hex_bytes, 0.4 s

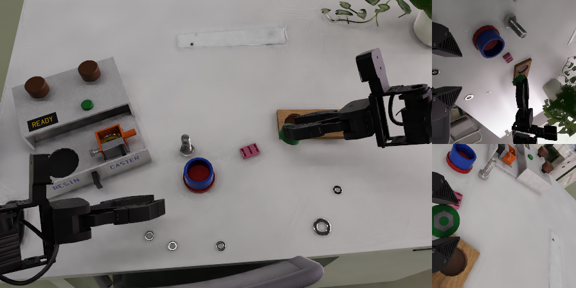R 170 695 410, -72 65 25, 62 42 66, 49. L -113 648 218, 84 45 32, 54 -73 -42, 44. Camera 767, 0 88 47, 100 0 0

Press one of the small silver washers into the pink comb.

81093B8026B4657545EE774074570E7EF776B95A08
